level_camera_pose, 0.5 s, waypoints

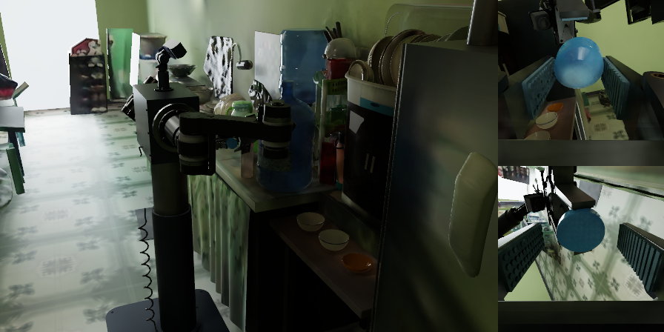R -64 571 1860, -43 54 73, 37 84 -40, 68. L -77 587 1887, 36 -15 -92, -90 21 -38, 43. Camera 908, 0 34 94, 100 0 0
R484643715457554573537584460068 L481647722536485408410521462043

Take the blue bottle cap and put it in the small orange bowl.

R483645717457554573537584460051 L481647722536485408410521462037
